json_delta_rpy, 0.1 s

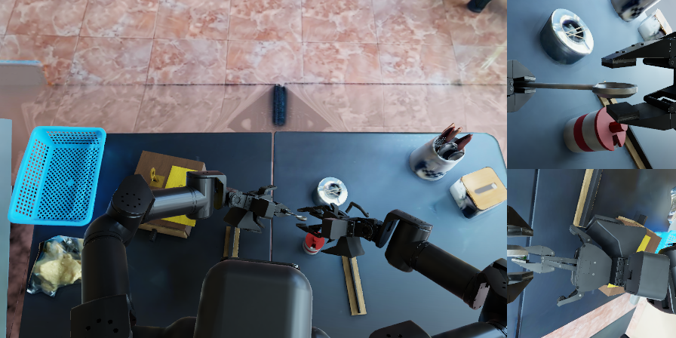R 382 -124 149, 26 81 -53, 91 -2 42, 34. L 425 -79 65, 5 -81 -58, -91 21 -37, 5. Camera 40 -1 1257, 40 2 -92, 8 -100 1

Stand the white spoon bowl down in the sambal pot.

{"right": {"position": {"x": -1.1, "y": -2.5, "z": 1.8}, "grip": 0.35}, "left": {"grip": 0.00}}
